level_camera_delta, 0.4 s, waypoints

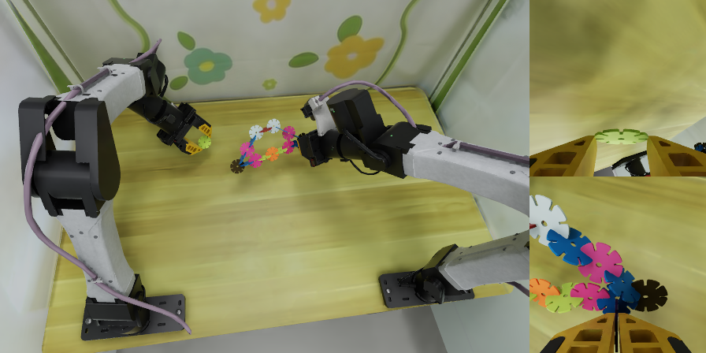R 119 606 387, -48 74 48, 82 19 53, 1. L -122 655 419, 60 80 -3, 58 -42 70, 31. Camera 726, 4 90 44, 100 -5 0

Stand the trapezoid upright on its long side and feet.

R504482488524491529499 L545460500518501477497
